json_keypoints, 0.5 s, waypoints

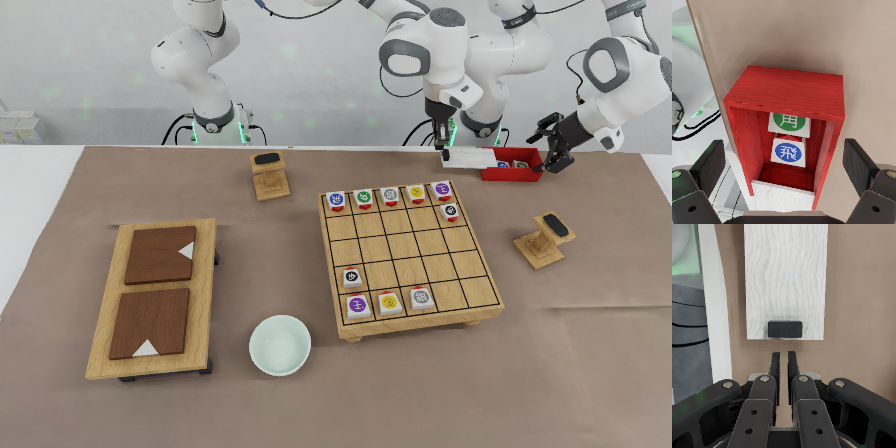R 225 226 91, 0 17 -99, 100 -1 -1, 8. L 235 476 60, -19 -42 -89, 98 -1 -21, 87. Camera 1052 -54 873, -59 1 -81, 0 100 2
{"right": {"points": [225.9, 205.9, 208.9, 211.2, 226.4, 90.7, 239.6, 226.1, 90.5]}, "left": {"points": [258.0, 526.0, 166.4, 287.1, 475.1, 48.9, 182.8, 476.5, 70.8]}}

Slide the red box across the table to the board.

{"right": {"points": [225.4, 206.0, 208.9, 211.2, 226.5, 90.7, 239.2, 226.1, 90.5]}, "left": {"points": [245.7, 524.4, 159.0, 279.5, 473.1, 42.8, 173.9, 474.3, 61.0]}}
